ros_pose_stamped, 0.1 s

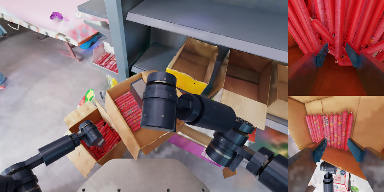R 451 3 563, 33 13 -94, -77 -54 -35, 46. L 440 322 151, 2 15 -99, -44 -89 -14, 39. Base. Camera 154 -1 1063, 60 0 -80, 0 -100 0
right_pose: {position: {x: 0.4507, y: 0.0026, z: 0.5632}, orientation: {x: -0.871, y: 0.458, z: -0.116, w: 0.138}}
right_gripper: {position: 0.0460}
left_pose: {position: {x: 0.4395, y: 0.3224, z: 0.1505}, orientation: {x: -0.972, y: 0.223, z: 0.008, w: 0.075}}
left_gripper: {position: 0.0391}
base: {forward: 0.0000, left: 0.0000, turn_left: 0.000}

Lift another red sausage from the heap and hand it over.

right_pose: {position: {x: 0.4505, y: 0.0028, z: 0.5634}, orientation: {x: -0.871, y: 0.457, z: -0.115, w: 0.138}}
left_pose: {position: {x: 0.4395, y: 0.3232, z: 0.1465}, orientation: {x: -0.972, y: 0.224, z: 0.008, w: 0.076}}
left_gripper: {position: 0.0381}
base: {forward: -0.0001, left: 0.0001, turn_left: 0.000}
